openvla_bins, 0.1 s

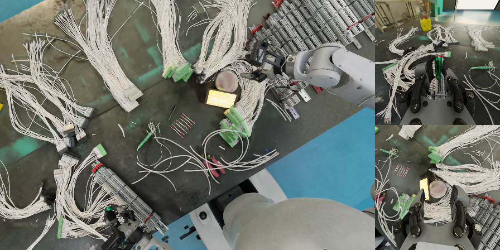R 204 -207 712, -73 -18 66, 31 -95 8, 60. L -274 302 719, -74 -65 18, 67 -74 8, 16. Camera 921, 0 -9 -100

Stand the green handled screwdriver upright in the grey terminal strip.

128 128 128 128 128 128 127 128 128 128 128 128 128 0
